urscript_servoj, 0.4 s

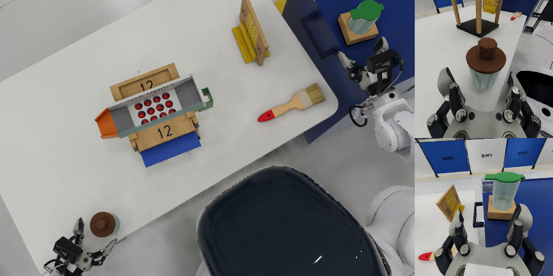R joints -132 -38 108 -106 -27 13 -32, 354 -531 222, 97 -24 -6, -24 -97 0, 100. L joints 53 -46 -24 -36 86 -40 76, 355 291 46, 37 -91 -17, -92 -39 4, 104. Camera 195 47 1314, 16 -11 -98, -56 -83 0
servoj([-2.3116, -0.6637, 1.8794, -1.8423, -0.4788, 0.2277, -0.5666]) # right
rq_move(36) # right
servoj([0.9268, -0.7956, -0.4182, -0.6225, 1.5097, -0.6918, 1.3335]) # left
rq_move(26) # left

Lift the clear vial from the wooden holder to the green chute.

servoj([-2.3373, -0.6351, 1.9794, -1.7562, -0.4297, 0.1243, -0.5355]) # right
rq_move(35) # right
servoj([0.9328, -0.7556, -0.3990, -0.5991, 1.5360, -0.6984, 1.4060]) # left
rq_move(24) # left
